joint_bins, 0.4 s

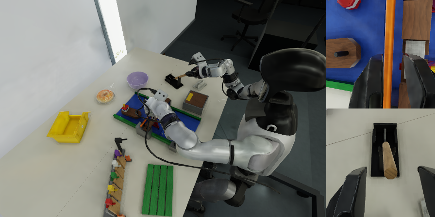R joints -39 -31 -23 -18 91 80 -78, 359 -261 152, 79 -30 -53, -34 -94 1, 42. L joints -88 36 -68 34 -19 26 -56, 418 35 103, 30 -44 -85, -94 0 -33, 16. Camera 143 435 701, 31 -56 -77, -88 -48 0

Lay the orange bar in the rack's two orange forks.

128 128 128 128 128 128 128 129 131 122 127 140 130 120 130 53
